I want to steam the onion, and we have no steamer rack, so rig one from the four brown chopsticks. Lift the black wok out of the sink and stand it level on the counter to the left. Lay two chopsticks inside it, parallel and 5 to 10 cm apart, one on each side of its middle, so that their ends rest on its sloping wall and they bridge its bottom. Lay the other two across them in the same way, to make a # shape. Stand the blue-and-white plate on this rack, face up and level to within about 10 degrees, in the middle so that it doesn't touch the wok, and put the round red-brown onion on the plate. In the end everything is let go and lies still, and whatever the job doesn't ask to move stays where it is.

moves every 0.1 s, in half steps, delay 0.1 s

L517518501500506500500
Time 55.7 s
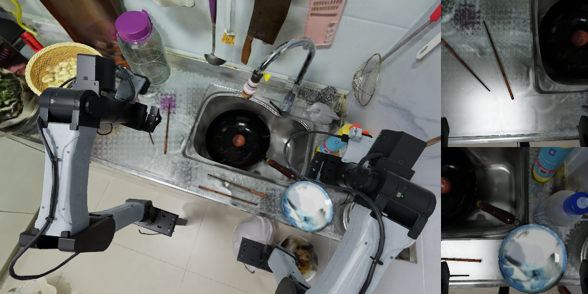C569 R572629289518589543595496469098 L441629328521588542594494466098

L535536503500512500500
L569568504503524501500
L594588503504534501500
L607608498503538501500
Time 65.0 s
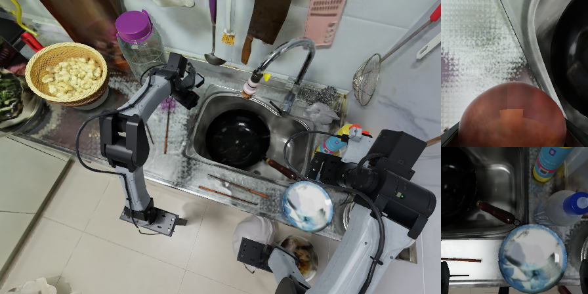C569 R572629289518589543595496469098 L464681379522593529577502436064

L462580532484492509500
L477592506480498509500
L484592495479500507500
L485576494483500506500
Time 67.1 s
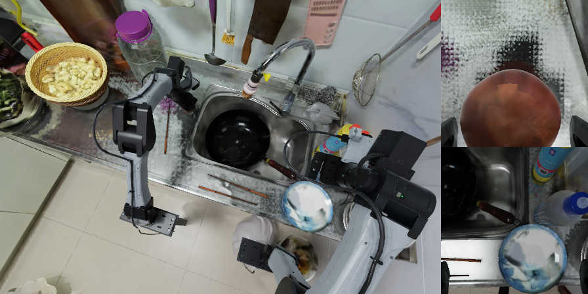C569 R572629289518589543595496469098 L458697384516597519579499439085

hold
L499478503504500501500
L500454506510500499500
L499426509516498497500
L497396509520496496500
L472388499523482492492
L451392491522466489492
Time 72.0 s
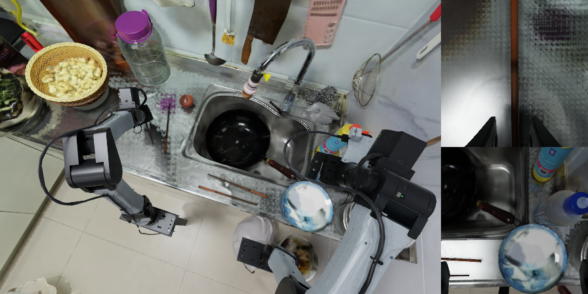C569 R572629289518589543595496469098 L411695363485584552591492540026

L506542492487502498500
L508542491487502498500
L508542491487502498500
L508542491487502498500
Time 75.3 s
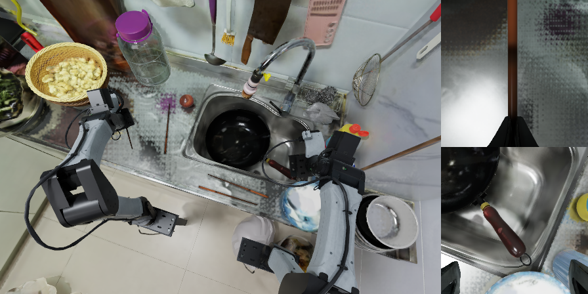C569 R566665306504588547598488515081 L399678347488586550593493535006

R460630551501432496493 L441390467509558501495
R459632549501434496495 L436382473511560503495
R462624544499438498494 L430382479512562504495
R463616540499442498500 L423390484513562506495
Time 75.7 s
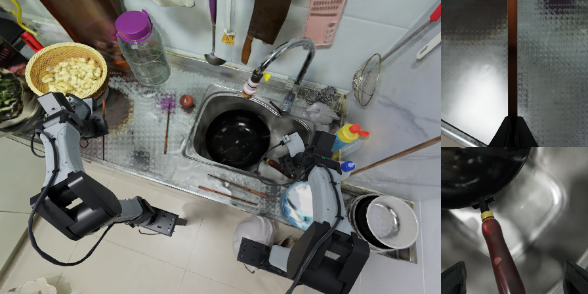C569 R563687315493588546588484545072 L387665334500589546598491519006

R469588527502454499500 L418404494513560506495
R472564518503464501500 L417414498511560507495
R477534508503478501500 L434428511513552506495
R480516504503486503500 L447444520515542508495
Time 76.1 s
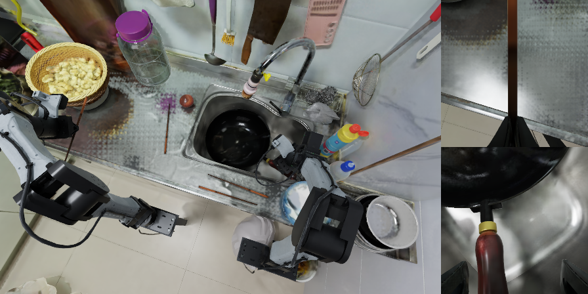C569 R560701320485589544577482562070 L373651328510590543599489499006

R484506501501490504500 L473464521515530506495
R487506500499494504500 L488476521514522504495
R487506500499494504500 L496484518511514501495
R487506500500496506500 L497486518510510499495
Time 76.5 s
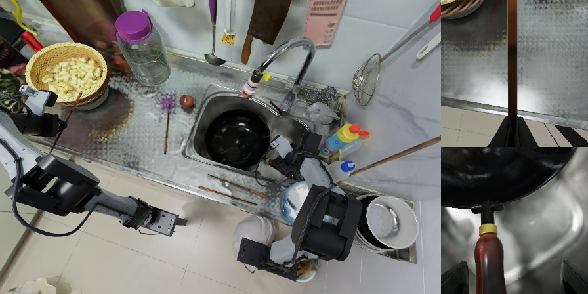C569 R559702320484589544574481564070 L369647329512589543599493486006

R490504501 L497488518509508497495
R492502501 L497488518509506497495
R496500501 L498492513508506497495
L499494509506504498495
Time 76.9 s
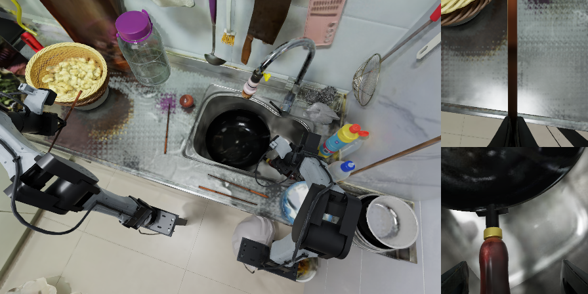C569 R558702320482588543574483565070 L368646330514588545598493483006

L499496504
hold
hold
hold
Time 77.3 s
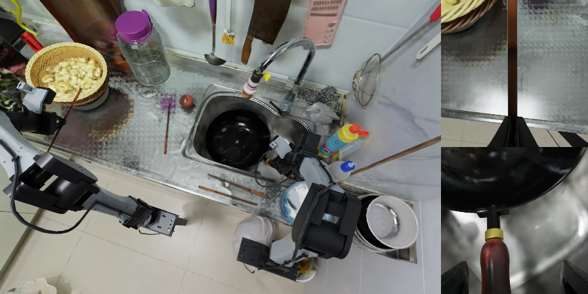C569 R558702320481588543574483566070 L368646331515587547598493482006

hold
R503526495492500501493
R503552491484500503493
R501570483479500507500
R500568481479500507500
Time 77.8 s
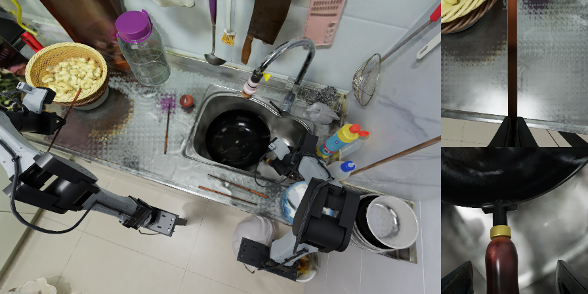C569 R557709318479590538574489567063 L368646331516587547598493481006

R503546489487500504500
R503528495492500503500
R504510499
R504506499
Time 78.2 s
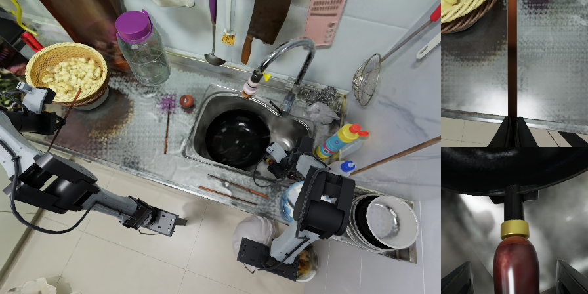C569 R556717316476592530574497568063 L368646331516587547598493481006

R504502499
hold
R504502499499502498460
R504502499499502498460
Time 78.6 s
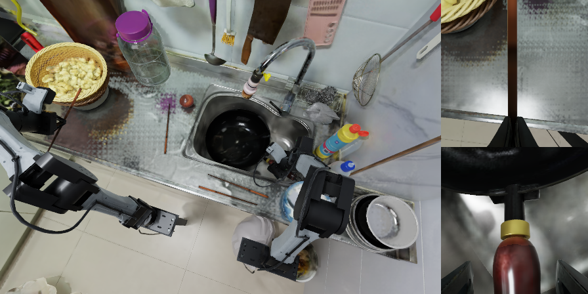C569 R556717316476592530573497568052 L368646331515587547598493482006

R504500499497502499460
R501500497498500501468
R502500499500500500468
R502500499499500498468
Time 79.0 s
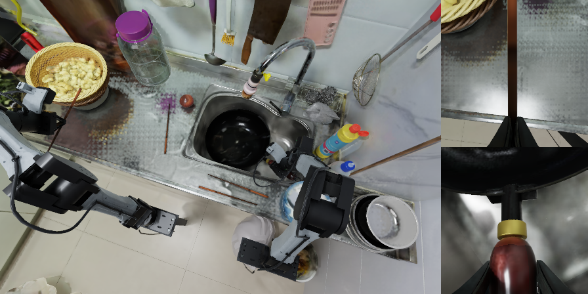C569 R556717316476592530574497568033 L368646331515587547598493482006

R497492505503500503490
R491486511508500506490
R490476514511500509490
R487468517513500513490
R486470515513500513490
R486470515513500513490
R486470515513500513490
R486470515513500513490
R486470515513500513490
R486470515513500513490
R486470515513500513490
R486472515512500511490
R486474515511498509490
R488476515509498508490
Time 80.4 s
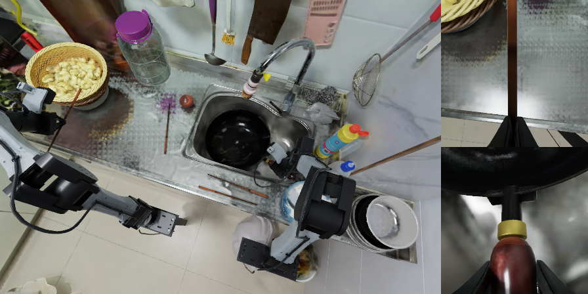C569 R556717315474592531574498567033 L368646331515587547598493482006

R488478515509498508490
R488478515509498508490
R488480515509498508490
R488480515509498508490
R487482513507498508490
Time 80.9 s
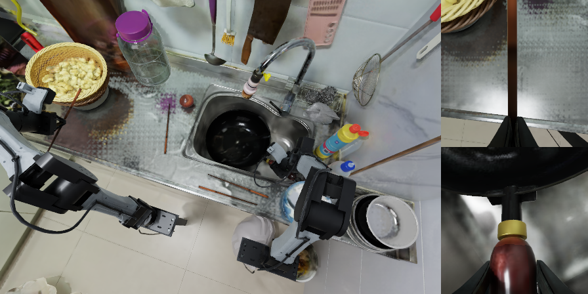C569 R556716315475592531574497567033 L368646331515587547598493482006

R487484513507498508490
R487486513507498508490
R487488513507498508490
R487488513507498508490
R487476513501498510490
R488462515496496512490
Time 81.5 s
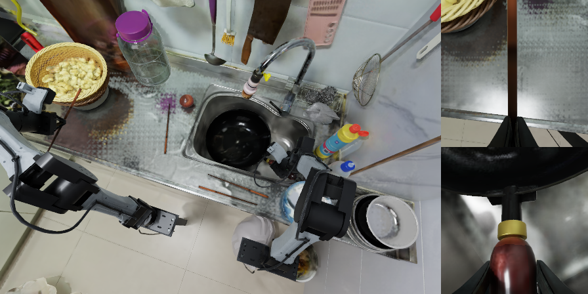C569 R556716315475592531574497567033 L368646331515587547598493482006

R487440519489496516490
R489428525487494517490
R494418538489490516490
R492416547491488516490
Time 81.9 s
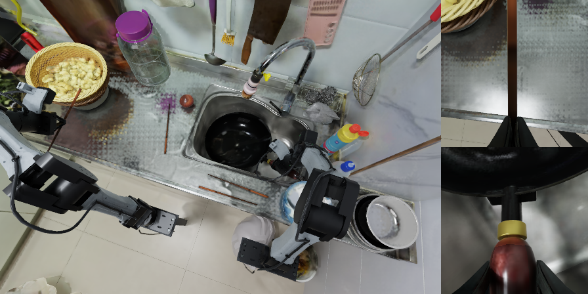C569 R556707313472594518575510565033 L368646331515587547598493482006

R488420546490486520490
R487432542486486521490
R480438530485484524490
R474436523487484525490
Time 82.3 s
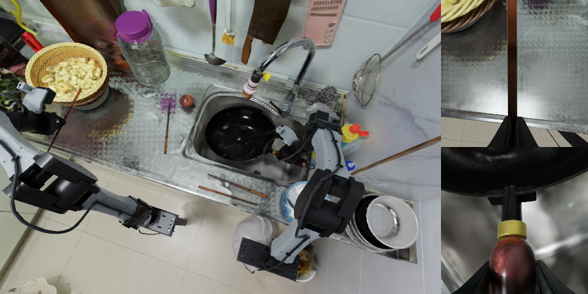C569 R558690318469595508575519564033 L368646331515587547598493482006

R461424511502484525490
R449416506516486524490
R424412494532486527490
R403392480546486529490
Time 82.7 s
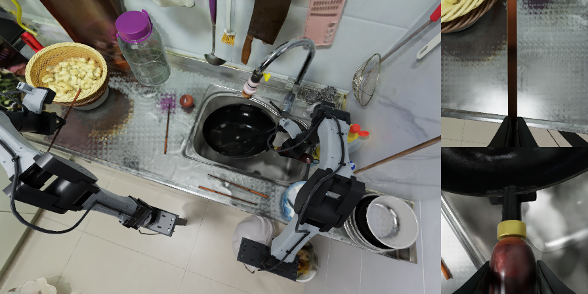C569 R556679317465594504574525563033 L368646331515587547598493482006

R386402473552484535490
R377424478553484539490
R389454484540484539490
R406474485525486536490
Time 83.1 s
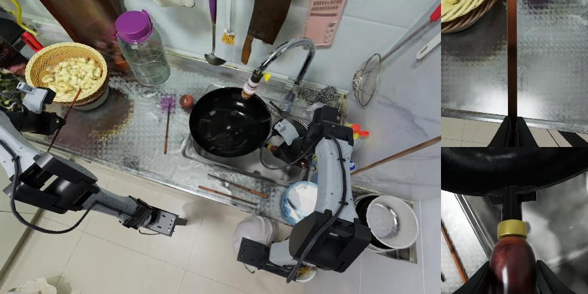C569 R545665312461588527571510570033 L368646331515587547598493482006

R437488494512488530490
R459494503508492523490
R470492510506494519490
R472488511506494519490
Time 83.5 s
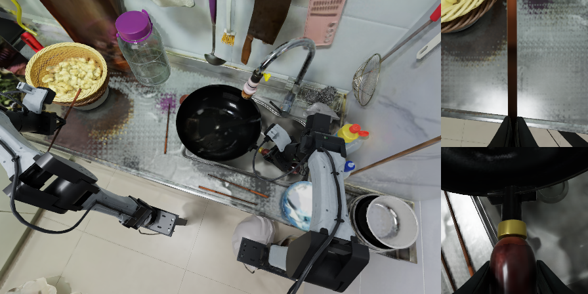C569 R538664309456585530568510572033 L368646331515587547598493482006

R473486513508492518490
R473484513509490520490
R472484511509490520490
R472484511509490520490
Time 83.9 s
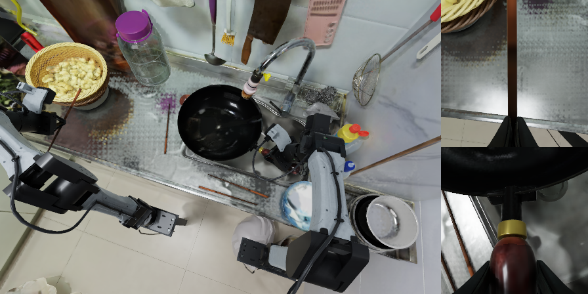C569 R539664309457585530569510571033 L368646331515587547598493482006

R470484512509490520490
R472484509507492521490
R472484509505494522490
R472484509505496522490
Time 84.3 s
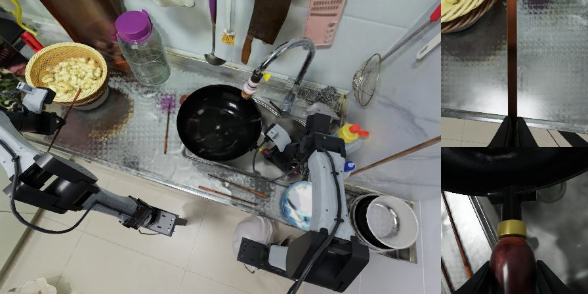C569 R539664310457585530568509573033 L368646331515587547598493482006

R472484509503496522490
R471484508503496522490
R471480508505496522490
R471476508507498521490
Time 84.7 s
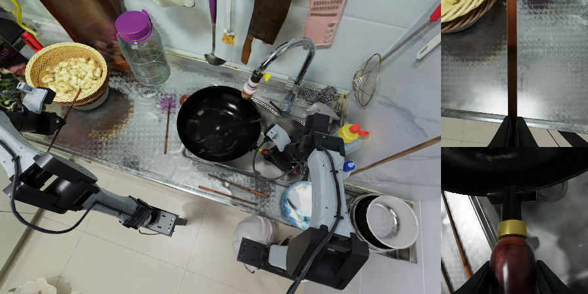C569 R539666310456585529567510573033 L368646331515587547598493482006

R471474508508498523490
R471474508508498523490
R451472506507496521490
R432472504507494521490
R396474499506492519490
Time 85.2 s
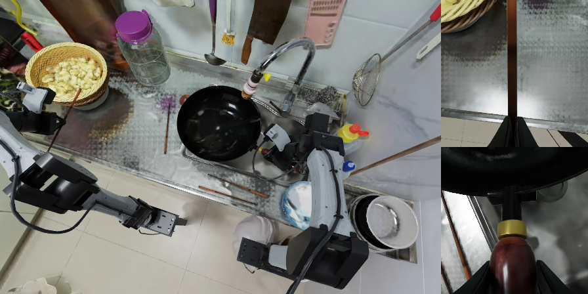C569 R538666310457585529567509573033 L368646331515587547598493482006

R370472489506492517490
R341472479503492516490
R329474466501494516490
R325480470501498515490
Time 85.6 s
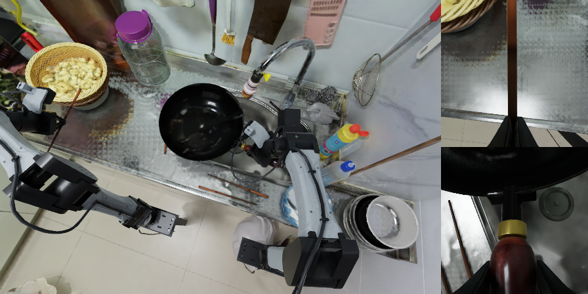C569 R520664313457585530562504578033 L368646331515587547598493482006

R335484473499502511490
R346484480501508508490
R356484493503512503490
R358484509505516503490
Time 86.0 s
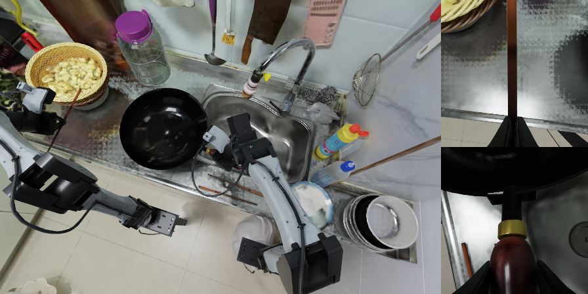C569 R490663308452583527555504583033 L368646331515587547598493482006

R357482526509518501490
R355476538513520502490
R353464547520520504490
R357456552523518505490
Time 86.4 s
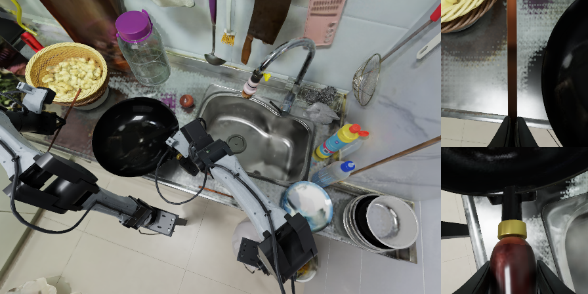C569 R464667305453586522553508585033 L368646331515587547598493482005

R360448555525518506490
R384454557527518506490
R407464556527520506490
R437478559526522502490
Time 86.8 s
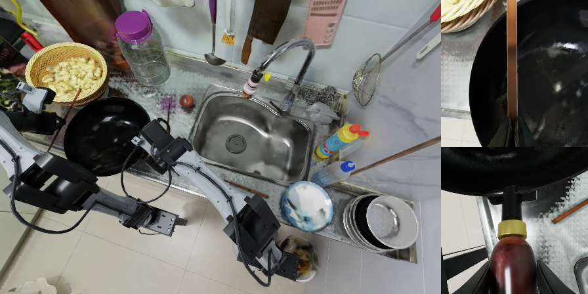C569 R440668306451584521551509586033 L368646331515587547598493482005

R454488564527524499490
R479500564525524494490
R497506562526524489490
R513508557525524487490
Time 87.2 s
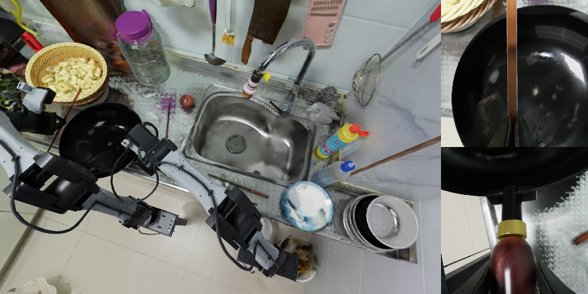C569 R432676307453586518552510585033 L368646331515587547598493482005

R522506554524522484490
R528514547523522480490
R536532545522522476490
R540536544521522474490
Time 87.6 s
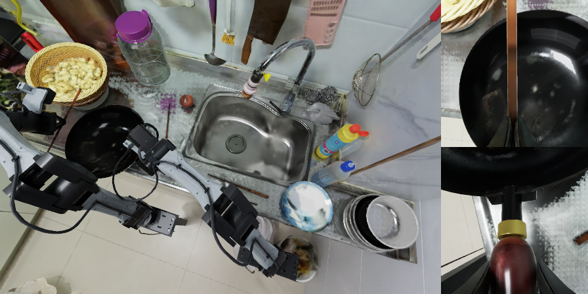C569 R431679307455587518553510584033 L368646331515587547598493482005

R544542542520522472490
R544542542520522472532
R544542542520522472532
R545544540520522470525
R561566526511524463500
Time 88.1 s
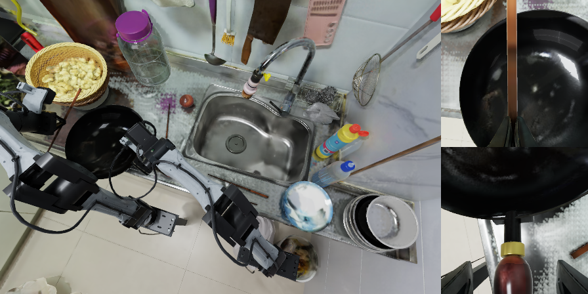C569 R429675309450584521552509585063 L368646331515587547598493482005

R563568525511524463500
R561566526511522463500
R554532528514520466500
R542494532516516473500
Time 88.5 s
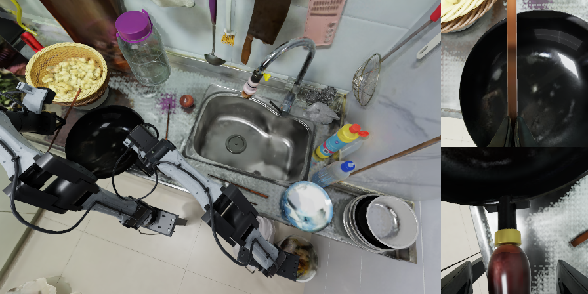C569 R432679308456588521556508583064 L368646331515587547598493482005

R535452535519514481500
R526416540521512487500
R552410537522516491500
R578416537523520494500
